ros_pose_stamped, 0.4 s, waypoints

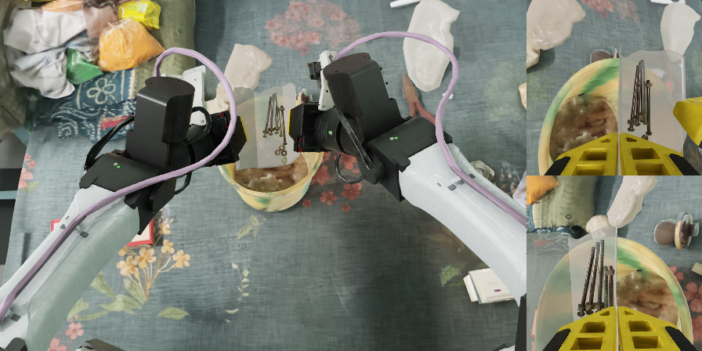R 375 -1 169, 50 52 -69, 24 -85 -47, 0. L 354 93 183, 61 -46 -65, -8 -85 53, 0. Camera 1 7 875, 37 6 -93, 3 -100 -5
right_pose: {position: {x: 0.3748, y: -0.0013, z: 0.1693}, orientation: {x: -0.918, y: -0.048, z: -0.287, w: 0.270}}
right_gripper: {position: 0.0002}
left_pose: {position: {x: 0.3541, y: 0.0927, z: 0.1833}, orientation: {x: 0.907, y: 0.054, z: 0.318, w: 0.271}}
left_gripper: {position: 0.0003}

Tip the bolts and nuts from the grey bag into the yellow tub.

right_pose: {position: {x: 0.3835, y: 0.0043, z: 0.1743}, orientation: {x: -0.838, y: -0.096, z: -0.456, w: 0.283}}
right_gripper: {position: 0.0000}
left_pose: {position: {x: 0.3637, y: 0.0985, z: 0.1845}, orientation: {x: 0.837, y: 0.013, z: 0.489, w: 0.244}}
left_gripper: {position: 0.0000}
